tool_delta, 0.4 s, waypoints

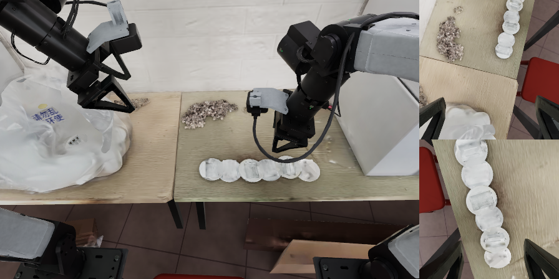R 144 414 337, -25 97 6, 20 -1 98, 66. L -162 287 352, 52 84 14, 28 -1 -96, 97. Camera 552, -1 78 62, 100 2 0

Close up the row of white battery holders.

R469495604507470463499 L500500500500500500501
